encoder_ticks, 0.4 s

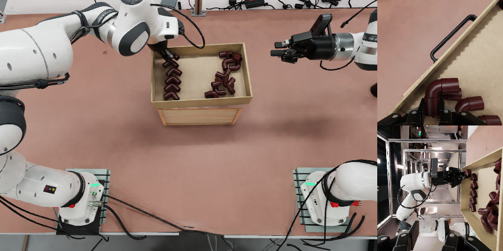R joints -2 -10 2 -143 90 90 -44, 423 -246 407, 0 100 -1, 0 -1 -100, 40. L joints -13 10 -24 -114 3 134 5, 505 141 258, 14 -14 -98, -69 -72 0, 23. Camera -55 34 1047, 32 2 -95, -1 -100 -2
2030,1930,2072,417,3070,3075,1546,40,1898,2157,1777,750,2088,3570,2100,23

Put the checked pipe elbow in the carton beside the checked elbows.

2031,1936,2071,422,3071,3078,1544,41,1896,2156,1779,736,2094,3587,2085,35
